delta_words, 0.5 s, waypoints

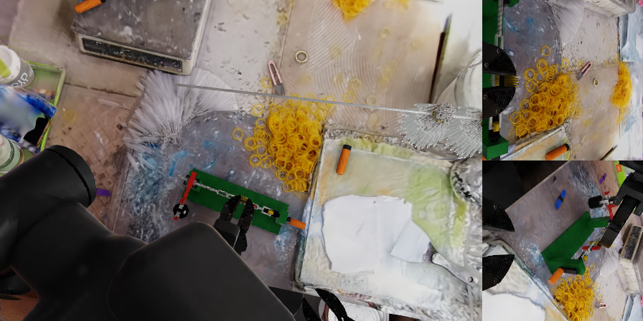R 163 1118 -136, -48 57 66, 81 0 59, 29. L 2 1097 76, 30 61 73, 93 -4 -36, 15. Camera 1229, 0 99 16, 100 0 0

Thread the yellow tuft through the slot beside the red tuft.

R right 0 open 1 L left 2 down 15 near 2 tipaway 0 close 15
